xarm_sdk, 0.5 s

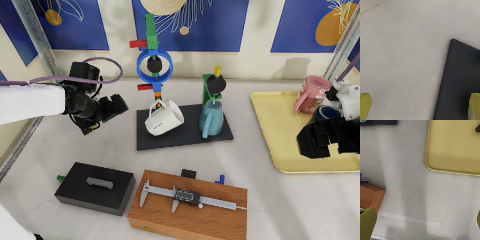R 220 -289 240, 46 9 -88, 18 -98 -1, 93. L 422 250 95, 57 -7 -82, 41 -84 35, 93. Camera -81 -9 606, 70 4 -71, 5 -100 -1
right.set_servo_cartesian([219.9, -289.0, 240.2, -179.2, -28.2, 9.7])
right.set_gripper_position(850)
left.set_servo_cartesian([421.8, 250.5, 95.0, 156.7, -26.8, 37.0])
left.set_gripper_position(850)

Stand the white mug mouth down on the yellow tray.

right.set_servo_cartesian([216.0, -288.9, 242.9, -179.9, -27.7, 10.9])
left.set_servo_cartesian([421.5, 224.7, 95.9, 158.6, -1.4, 49.1])
